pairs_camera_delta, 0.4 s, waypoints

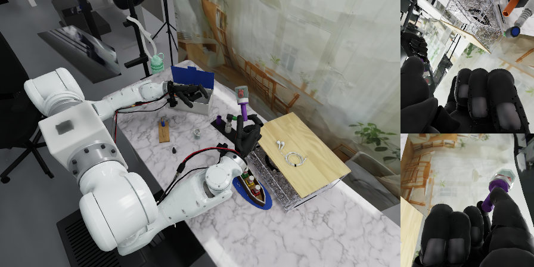R 155 -57 751, -13 -99 -3, -87 12 -48, 14, tips 7 -129 190, 20 -144 183, 11 -119 114, 15 -111 103, 21 -115 96. L -5 -135 960, 54 79 -30, 84 -53 13, 60, tips -48 119 204, -38 186 204, -11 118 119, -7 114 105, 2 117 92. Camera 964, 0 -60 -80

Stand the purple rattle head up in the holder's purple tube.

R: position x=-1 y=-1 z=-1 rotation rx=+6.4 ry=-3.9 rz=-1.1 grip=-14 thumb thumb_x=-1 thumb_y=+0 thumb_z=+0 index index_x=+0 index_y=-1 index_z=+1 ring ring_x=+0 ring_y=+0 ring_z=+0 little little_x=+0 little_y=+0 little_z=+0 | L: position x=-29 y=+14 z=+23 rotation rx=-5.9 ry=-0.5 rz=-2.6 grip=+3 thumb thumb_x=+1 thumb_y=+0 thumb_z=+0 index index_x=+0 index_y=-1 index_z=+0 little little_x=+0 little_y=+0 little_z=+0
